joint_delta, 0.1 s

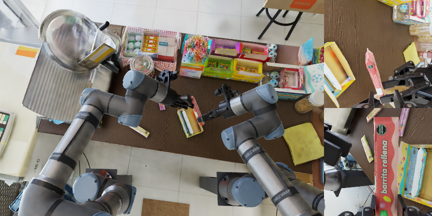R joints -67 -73 -135 -52 133 359, 308 -153 211, -15 67 -72, 41 -62 -66, 32. L joints -105 -84 -117 -61 45 -11, 348 -87 268, -8 -70 -71, -8 -70 71, 31. Camera 66 6 1203, 28 2 -96, 3 -100 -1

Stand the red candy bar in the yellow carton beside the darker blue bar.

R498500501501502505469 L500500500500500500501
